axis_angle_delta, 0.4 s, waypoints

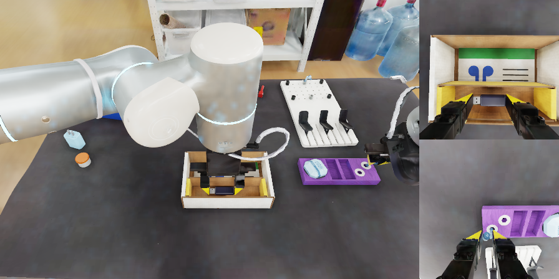R 584 -378 50, 35 0 -94, 2 100 0, 18. L 508 9 43, 0 0 -100, -2 -100 0, 57. Camera 173 35 595, 67 0 -75, -1 -100 -1

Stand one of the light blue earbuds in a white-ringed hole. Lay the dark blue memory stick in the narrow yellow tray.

right position: 0.0 0.1 -0.7; rotation: 0.86 0.38 0.35 0.2; gripper: 1.3
left position: 0.0 0.0 -1.1; rotation: -0.38 0.78 0.50 0.1; gripper: 5.1
